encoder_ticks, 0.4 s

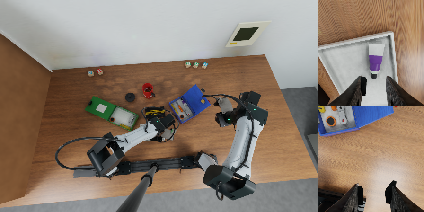R joints -34 74 71 -78 -9 -46, 210 -355 215, 21 4 -98, 21 -98 0, 38. L joints -57 105 67 -50 -1 47, 176 -23 55, 0 -1 -100, -97 25 0, 31. Camera 55 -27 896, 34 -2 -94, -8 -100 -1
1664,2893,2857,1161,1946,1528,38,1394,3248,2806,1475,2038,2586,31

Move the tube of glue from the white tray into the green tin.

1664,2893,2857,1161,1946,1528,38,1395,3264,2779,1512,2037,2616,30
